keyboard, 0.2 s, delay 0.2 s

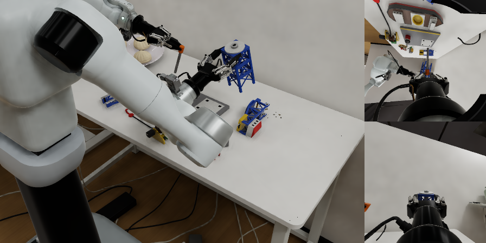R 154 638 1187, 71 -37 60, 63 -6 -78, 68. L -9 692 1317, 85 26 -46, 48 0 88, 17. Camera 919, 0 61 79, 100 0 0

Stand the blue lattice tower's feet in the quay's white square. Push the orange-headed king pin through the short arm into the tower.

R> a20 f34 w21 k2 q4 j4 x41 L> x17
